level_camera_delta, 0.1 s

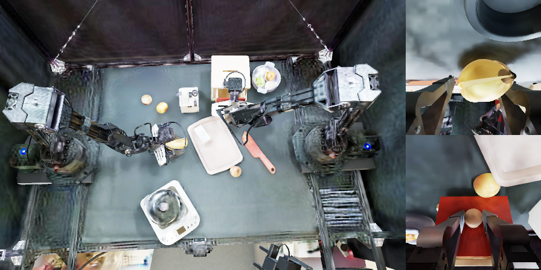R 104 888 456, 0 81 59, -100 0 1, 23. L -89 933 317, 76 61 22, -28 0 96, 45. Camera 951, 0 93 36, 100 0 0

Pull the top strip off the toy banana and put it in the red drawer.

R500500500500500500484 L498501495500502501499
